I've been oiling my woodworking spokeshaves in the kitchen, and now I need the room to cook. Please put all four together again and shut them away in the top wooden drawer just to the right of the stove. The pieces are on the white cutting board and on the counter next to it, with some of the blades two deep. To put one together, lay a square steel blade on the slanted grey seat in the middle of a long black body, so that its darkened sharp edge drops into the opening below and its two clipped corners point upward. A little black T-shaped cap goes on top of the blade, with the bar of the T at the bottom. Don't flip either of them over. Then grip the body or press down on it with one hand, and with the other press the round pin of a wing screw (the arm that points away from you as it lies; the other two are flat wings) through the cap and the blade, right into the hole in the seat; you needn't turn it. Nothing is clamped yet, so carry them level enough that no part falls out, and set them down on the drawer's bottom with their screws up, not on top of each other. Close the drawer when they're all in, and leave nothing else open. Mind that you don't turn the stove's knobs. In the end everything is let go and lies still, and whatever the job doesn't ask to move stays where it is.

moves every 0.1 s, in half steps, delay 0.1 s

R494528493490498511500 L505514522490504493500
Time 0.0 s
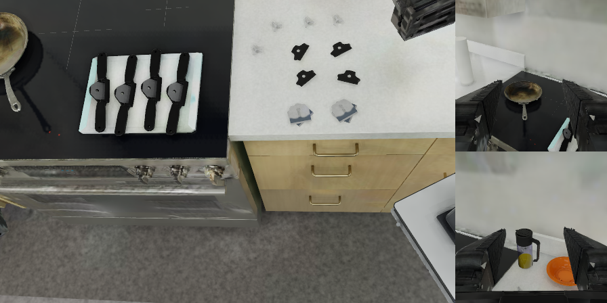C567 R533599348459499591591499541066 L395599283451501587587496549066

R488558483482498520500 L509528542477510487500
R487550485484498519500 L512516541481512489500
R482556483481496522500 L514510546481512489500
R482568483476496524500 L513508552478512490500
R483560483478496519500 L514506546482512492500
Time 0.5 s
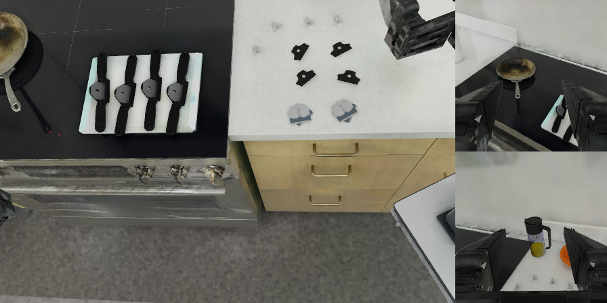C567 R531610345458505591590517540066 L396607291457522588589495545066

R483562483477498516500 L516508547482510492500
R482570481475498517500 L516510551478510490500
R482564481477498516500 L516508547480510491500
R482566481476500513500 L516506547482510492500
R483574479471502511500 L515506553479510493500
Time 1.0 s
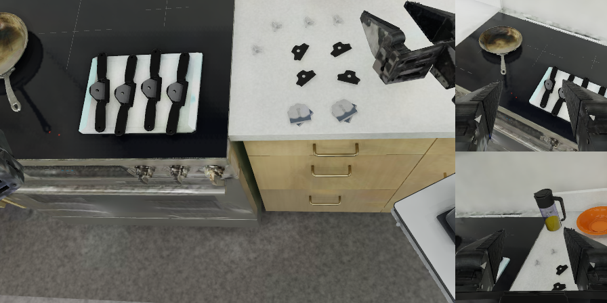C567 R529624342457515589586535536066 L398613300466541584591494540066

R483570479474500508500 L517506550481510493500
R483572479472500503500 L516506551481510493500
R483576479471502500500 L515508553479508493500
R481574478472502498500 L515506553479508493500
R482576476474504494500 L519506555478510494500
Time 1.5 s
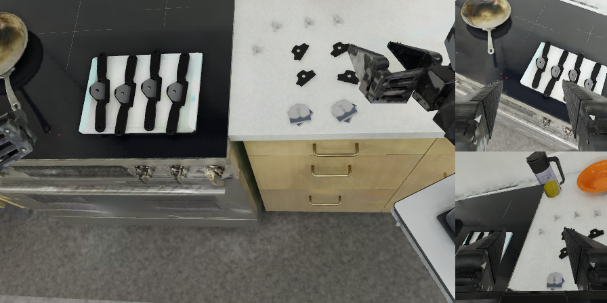C567 R525639338457532585586544527066 L400620310474560576593494537066

R485578475474506490500 L517506559478510494500
R485574475476504489500 L518506557481508493500
R484574477478506485500 L519506559480508495500
R483574479480508482500 L521508565478508494500
R478564481484506482500 L519506559480508495500
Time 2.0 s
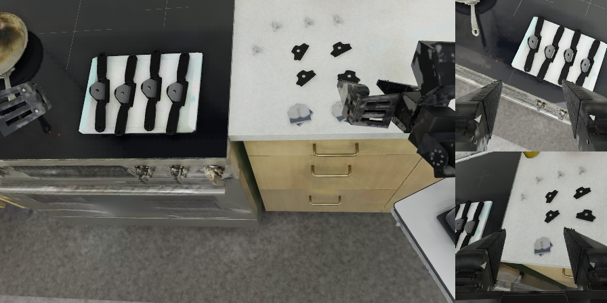C567 R523657333467552579591538514066 L403627322482576563594495534066

R478562481490506480500 L521508565480506495500
R478566481491508476500 L522510572478506494500
R478560481494506480500 L522506566480506495500
R480560482497508479500 L522504567482506496500
R482560483501508478500 L524506573482504496500
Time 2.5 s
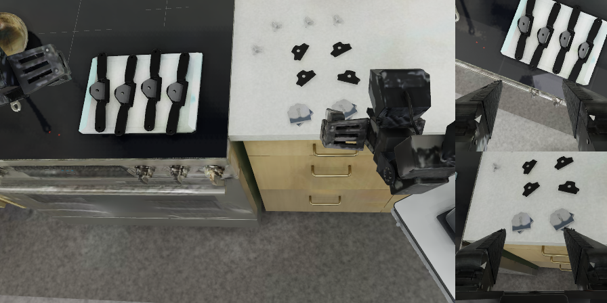C567 R520673329482563576598521506066 L405636334488588546595496532066

R481560480502508477500 L523508575482504496500
R481562480506510478500 L525506575483504499500
R481562480507510479500 L525504575485504500500
R481558480509508480500 L525500574487504499500
R484538486508506488500 L521486554494504499500
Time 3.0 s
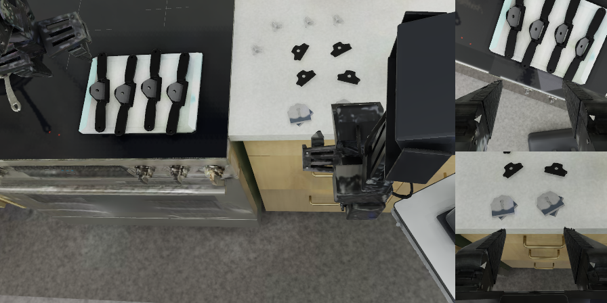C567 R517688326500562578600502499066 L408646349492596528595499531066

R491516491504504495500 L518478546498502499500
R495500497 L517476543502502501500
R495496497 L520476542502502501500
R493494497 L520472538
R495494497 L518466533505502503500
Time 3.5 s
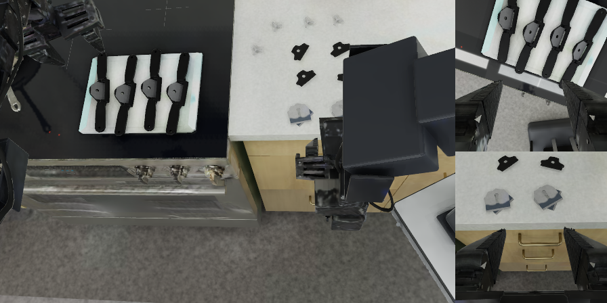C567 R517690325503561579600499497066 L409651356493598521595500532066

R493494497 L517462530505502503500
R494494499 L516464527505502503500
R494494499 L515464525505502503500
R496496500 L515462525506504501500
R498498499 L515460525508504502500
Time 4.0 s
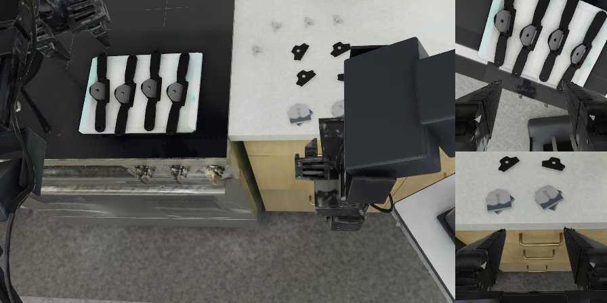C567 R516690325502561580600500497066 L410654360493598518595501532066

L515456520508502502500
L515454516510502502500
L514452513510504502500
L512452512510504502500
L512452512510504502500
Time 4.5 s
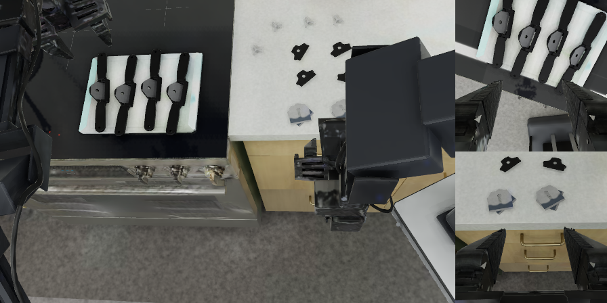C567 R516690325502560580600500497066 L410654361493598517595501532066

L512452512510504502500
L513458510508502502500
L508460506508502502500
L501468503506500501500
L497480503
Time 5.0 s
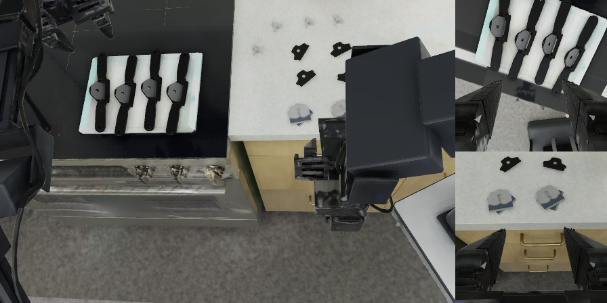C567 R516690325502560580600500497066 L412649362493597521595500531066

L497494501
hold
hold
R493522497488500501464 L511528496507506503474
R483544494478500501464 L524554491514514509474
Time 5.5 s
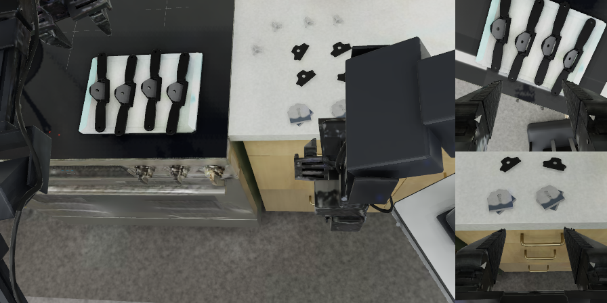C567 R515690324501562579600500498053 L412649362492597523595500530055

R480552495473500501476 L531564490515516509485
R478560496469502501494 L541570488517520510500
R477568494467500500500 L542576486520522509500
R478558494471500500500 L533566487516518508500
R479564501473500501500 L529566485515518505500
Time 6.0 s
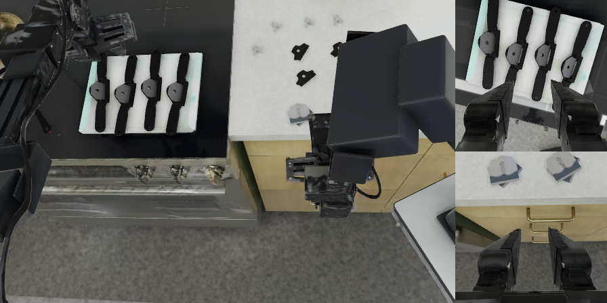C567 R511703322501578563600501497030 L419663361490592539598503519040

R481574509471500500500 L532568484518518504500
R483574514474502499500 L532566484516518503500
R487572527484502501500 L532564484516518503500
R494574537491500500500 L534566485517518501500
R497576545 L534570483517518501500
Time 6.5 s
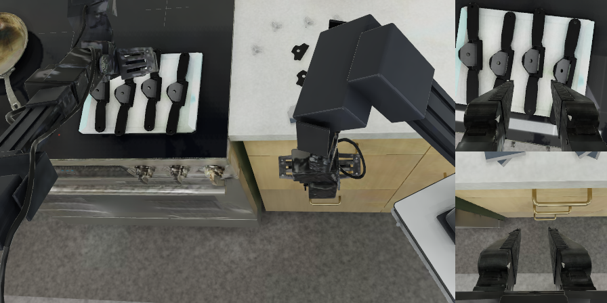C567 R508718325500586551600501498030 L424674359493584554600504507040

R498552532 L525552485509512500500
R499550535 L524564481507512499500
R498554539 L528578478508512497500
R500558542 L527586475508514497500
R501546536 L527576475505512498500
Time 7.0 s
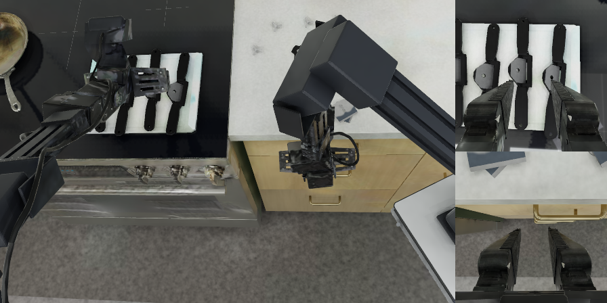C567 R508730332501587550600500498030 L429680359498576565600503499040

R501536527 L523572473502510496500
R500530524 L523568475502508496500
R499524522 L519566474502508496500
R501520518 L516562474500506496500
R500518513 L514558475499506497500
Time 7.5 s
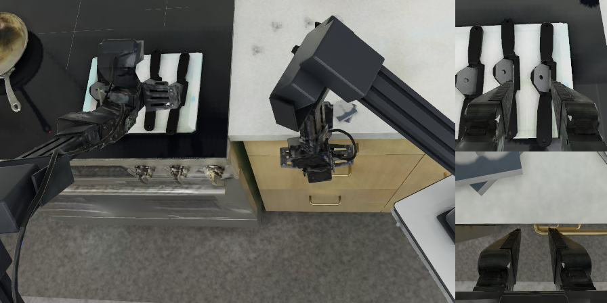C567 R508736336500587549600500499030 L432686358504570571600502493040

R500516515 L512556475496504498500
R500514515 L510556474496504498500
R501516516 L510556474497504497500
R501514512 L508554473495504497500
R502510510 L503548475494502499500
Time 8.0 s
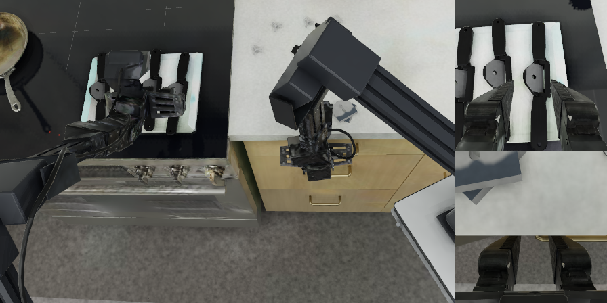C567 R508738338500587550600501498030 L434690358507567574599501489040

R501506507 L500542476492500498500
R502506505 L498542475492500498500
R502506505 L498542475489500499500
R499504506 L497542474490498498500
R500504504 L496530480494498499500
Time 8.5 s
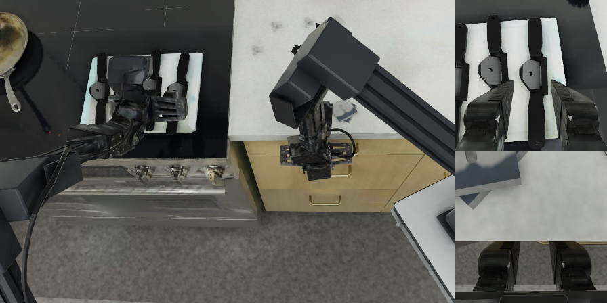C567 R508739338500587550600501498030 L435693356508568573599501488040

L496518489
L498508495
L499504497
hold
hold
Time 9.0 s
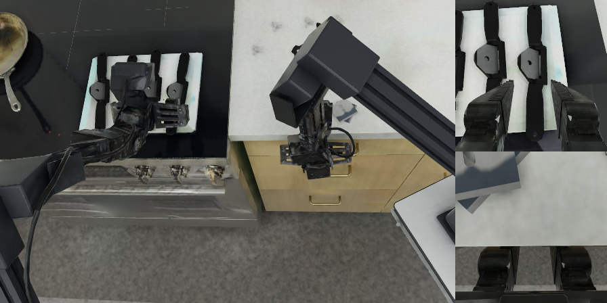C567 R508739339500587550600501498030 L435695354508569572599500489040

hold
R501498498500500500469 L501526489
R503498499500500500469 L502556477500502500500
R500498500500500500483 L501558474
R495500497499498502491 L499548484
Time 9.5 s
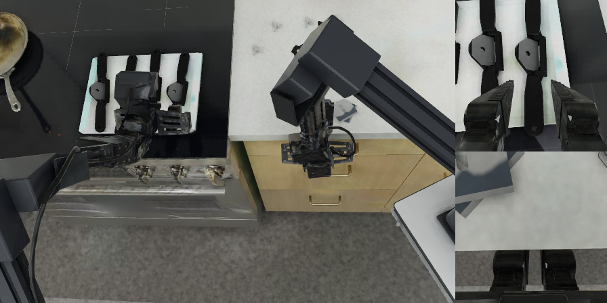C567 R509739339501587550600500497010 L435702351508569572599500488040

R495500497499498502491 L500538496
R495500497499498502491 L501524498
R496498498 L500506504
R496498476 L500496509
R493498457 L498496508
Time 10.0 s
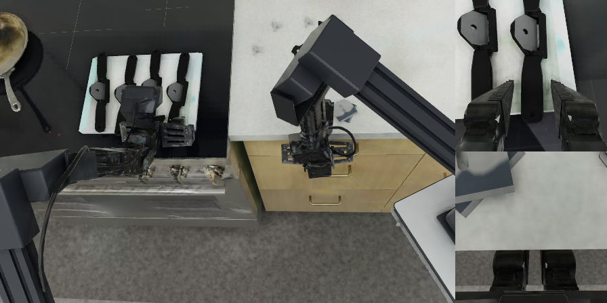C567 R509739339501587550600501497009 L435707350508569571599500488040

R492500428 L498496508502502501472
R490500407 L498498508500502500472
R489500409 L499498506500500500483
R492498408 L500496504500500500489
R492500408 L501498503500500500489
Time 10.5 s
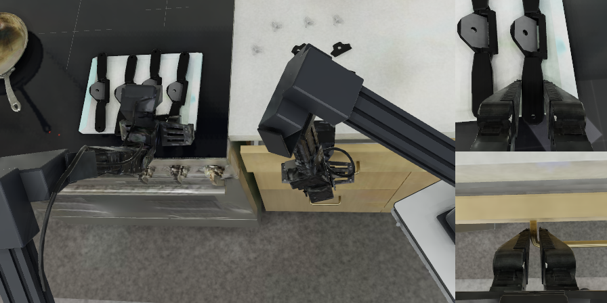C567 R509739325501587550600501496009 L435707350509569571599500488024

R492500413 L501498503500500500489
R491498410
R492498408
R492500413
R491498410 L503476493500494500490
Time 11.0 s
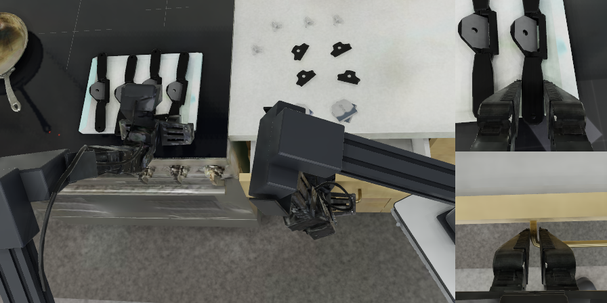C567 R508739308501587550600501496009 L435707350509570571599500488024

R489498409 L507452485500490500490
R489498414 L508438482503488499490
R492498413 L521454479504484500490
R489498414 L526482468503480499490
R490498418 L527496466503478499490
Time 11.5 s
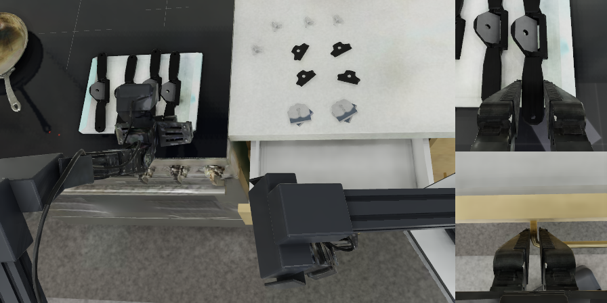C567 R507739291501587550600500497009 L435703346500570571600501500024

R490498416 L521508479503486499490
R488498411 L511518490504494500490
R490498416 L508528493
R490498412 L506526492
R488498411 L506510496
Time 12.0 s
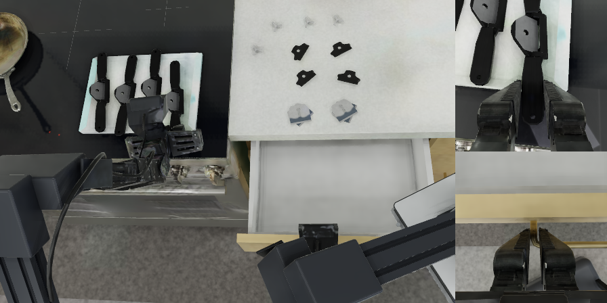C567 R506739276502586551600499498009 L437707343495570572600501506024

R489498415 L506500501
R489498438 L506498501
R490498447 L506498501
R489500453 L506498501
R489500453 L506498501
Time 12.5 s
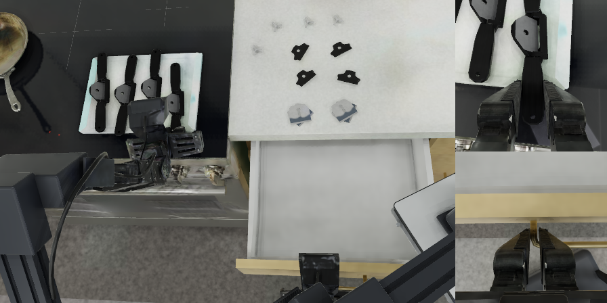C567 R506739264502586551600499498009 L437707343495569572600501506024

R488498455 L506500501
R489498462 L506500501
R487500465
R488500468
R490498469
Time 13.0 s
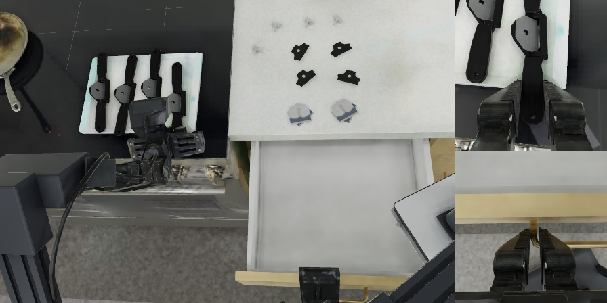C567 R506739259502586551600499498009 L437707343496569572600501506024

R488498468
R488500473
R490500480 L500498500500500500514
R488498483
R490498484 L500500500500500500496
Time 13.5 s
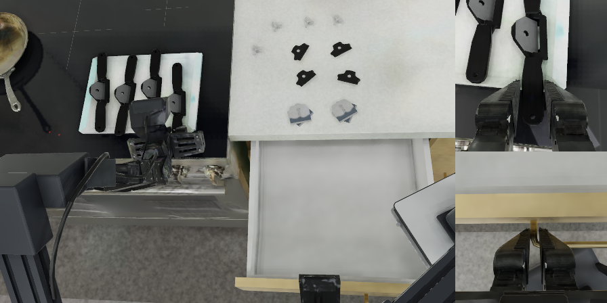C567 R506739257502586551600499498009 L437707343496569572600501506035

R489500486 L501500498498500499490
R489500486 L501500498498500499495
R490500489
R491500491
R491500491
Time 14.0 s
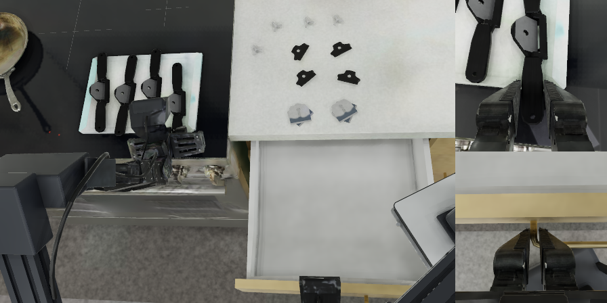C567 R506739256501586551600500498009 L437707343496569572600500506025

R491500491 L500500500500500500487
R491498491 L500498500500500500487
R491498491 L500498500500500500489
R491500491 L500498500500500500489
R491500491 L500498500500500500489
R491500491
R491498491
R491500491
R491500491
R491500491
R491500491
R491498491
R491498491
R491500491
R490500493
R491500491
R491498491
R491498491
R491500491
R490500493
R491500491499500502521
R491500491499500502521
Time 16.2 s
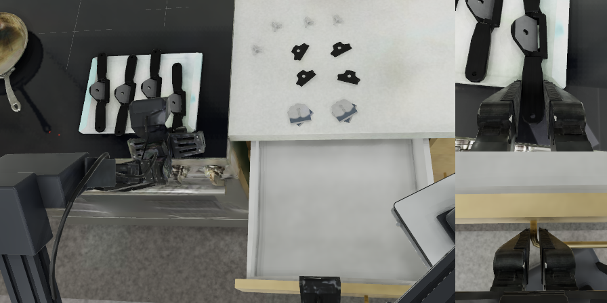C567 R505739256501586551600500497013 L438707343496570572600500506024

R493500492499500502516
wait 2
R504498500
hold
R502456481
R501412465
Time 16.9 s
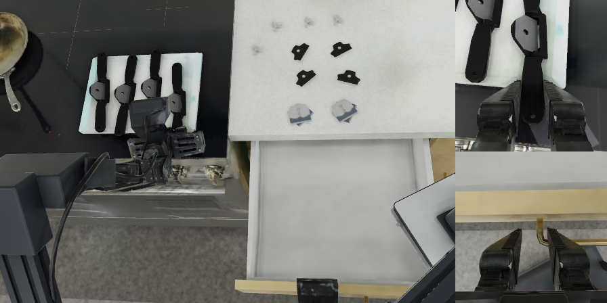C567 R504738254501586550600501496028 L438707343496570572600500506024

R501378474
R506368501
R508382550500494500529
R506398582497488503529
R504434601494488504517
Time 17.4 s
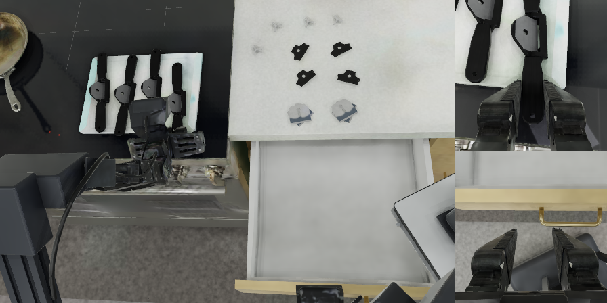C567 R503712253495588547600504502054 L438707343496570572600500506024

R503462603489490504500
R504478601487492505500
R506488573492494503500
R507490571490500502500
R508490579486502502500
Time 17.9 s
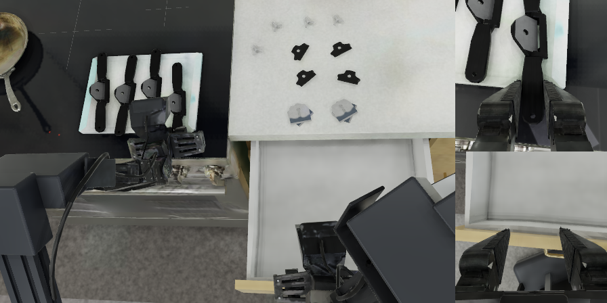C567 R502707268488592538599510507056 L438707343496570572600500506024

R508488596481508502500
R512492574487508500500
R514492568486510502500
R513492572483512503500
R511492585480516504500
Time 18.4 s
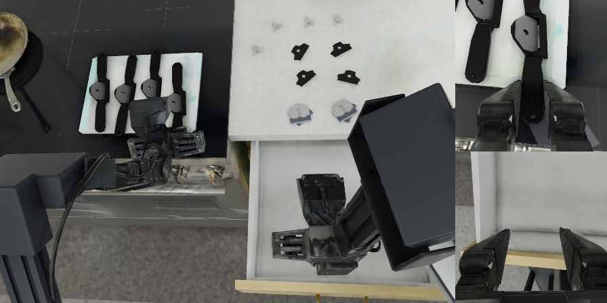C567 R501704283485596525599515499056 L438707343496570572600500505024

R513494590480516504500
R515494586480514506500
R514494588480516506500
R514496588480510504500
R508498587482506505500
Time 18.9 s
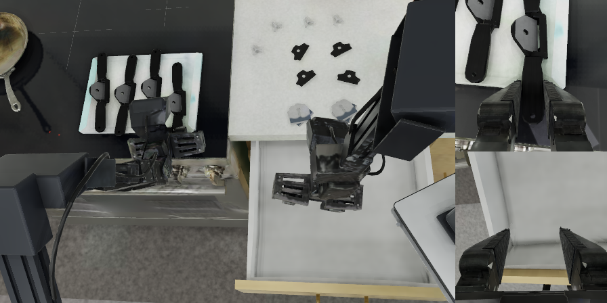C567 R502703301482598510597519483056 L438707343496570572600500505024

R502496591484506506500
R503498565489504504500
R505500566494498499500
R502502572495490497500
R507504589493486497500
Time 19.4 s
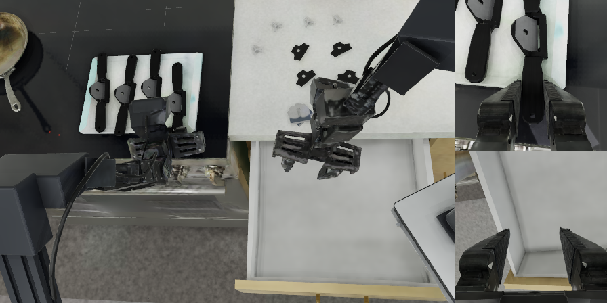C567 R500701315478598501596522480056 L438707343496570572600500505024

R510506569495490497500
R511506567498488495500
R506508573500482491500
R507508589501478489500
R510508569502486492500
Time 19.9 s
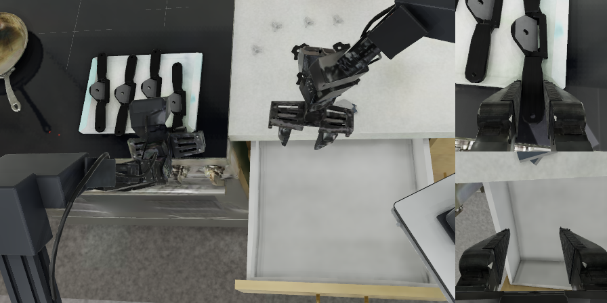C567 R500701330482598496598518492056 L438707343496570572600500505024

R509506566503484488500
R507506565505480485500
R508506568507480485500
R509506553505486489500
R509516542504492491500
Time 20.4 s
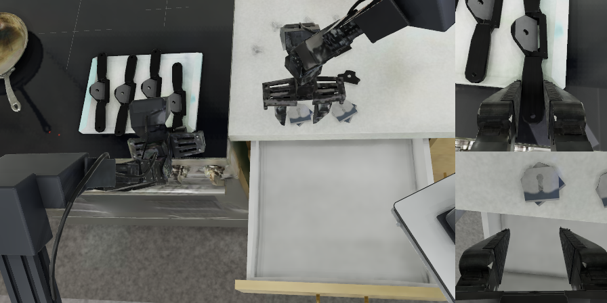C567 R500702341491600496599509506056 L438707343496570572600500505024

R508522535503494493500
R509524533503494495500
R507520532504496495500
R509518528504496495500
R507516528
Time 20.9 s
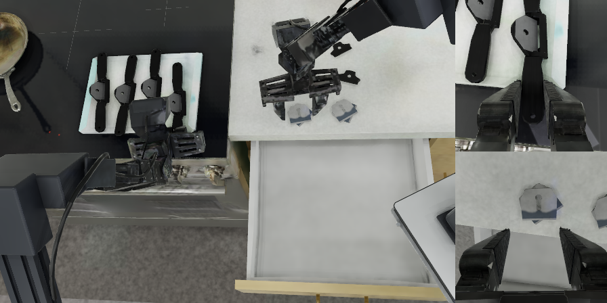C567 R500706345496600498599505512056 L438707343496570572600500505024

R505516527502498496500
R508516526502498496500
R510514522
R509508518
R509504518
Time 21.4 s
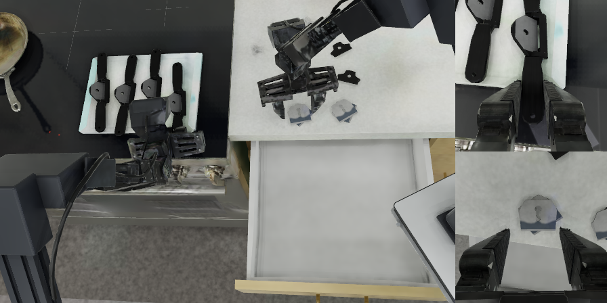C567 R500708347498600498599502515056 L438707343496570572600500505024

R508504517
R508504515
R508504515
R506502511
R503502508
hold
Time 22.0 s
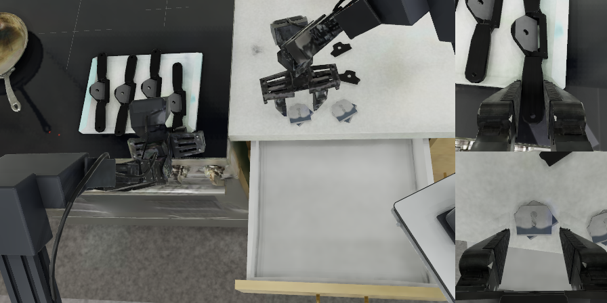C567 R501708349498600499599502514056 L438707343496570572600500505024

hold
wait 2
R501510498500500500495
R499516497500500500495
R497518497
R496516498
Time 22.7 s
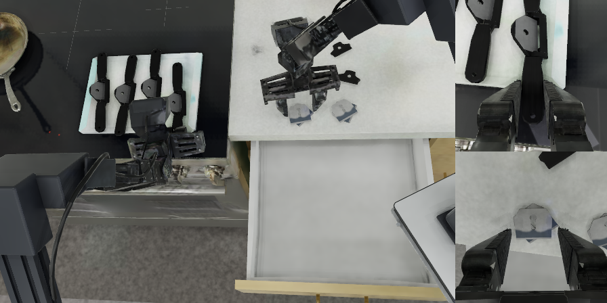C567 R501711349498600499599502514052 L438707343496570572600500505024

R499516497
R497512497
R499512497
R496512498
R497512497
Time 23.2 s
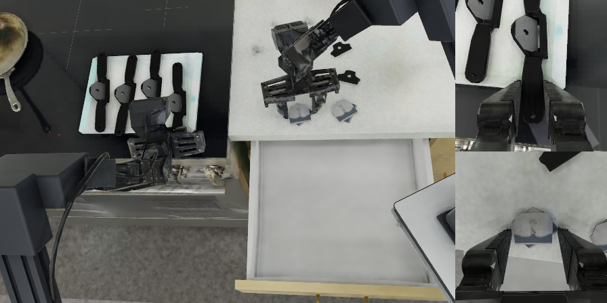C567 R501713349498600499599503514052 L438707343496570572600500505024

R500510496
R498512495
R499512493
R501510494
R501510494
R499510493
R501510494
R501510494
R501510494
R501510494
R501510494
R499510493
R501510494500500500487
R501510494500500500487
R502512492500500500491
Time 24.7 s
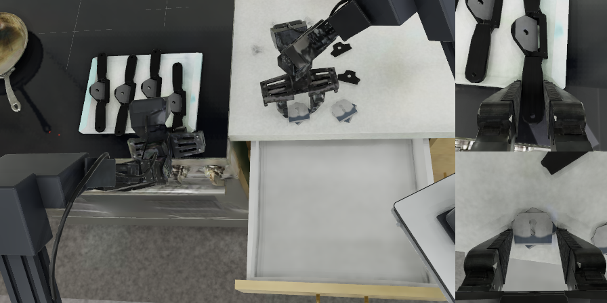C567 R500713350497600500599503514044 L438707343496570572600500505024

R502512490
R503512488
R503512488
R506486487496500498506
R506462487
R505464489
R501472494
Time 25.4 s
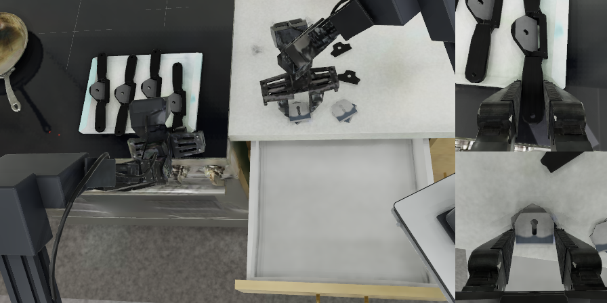C567 R500710349497600499599503514044 L438707343496570572600500505024

R501486494
R502490492
R502490492
R501490494
R500494496
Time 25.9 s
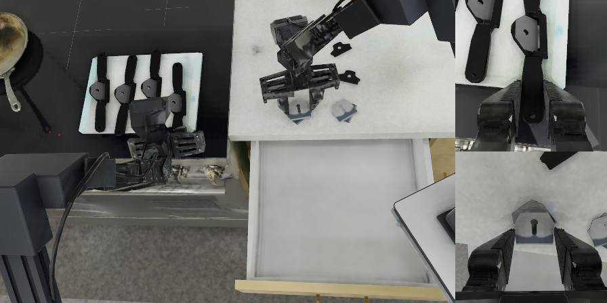C567 R501708349497600499599503513044 L438707343496570572600500505024

R500496496
R499498497
hold
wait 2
R479492503502486505500
R459484507505472513500
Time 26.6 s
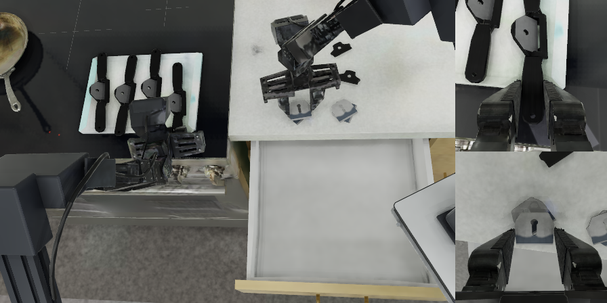C567 R501708348497600499599503516044 L438707343496570572600500505024

R444476511507464519500
R435472516509464519500
R432472519510464520500
R431472521512464521500
R431472521512464521500
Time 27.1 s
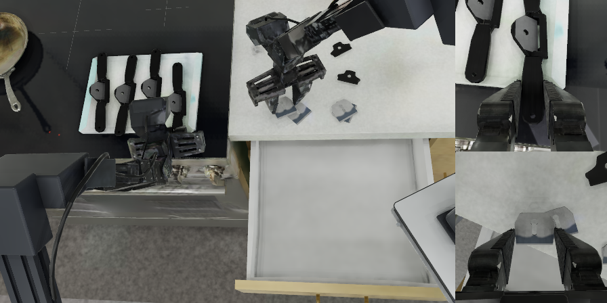C567 R490703349485599500588514545044 L438707343496570572600500505024

R431472521512466521500
R431474521515466520500
R429474520515466520500
R429476520515464520500
R430480518516464518500
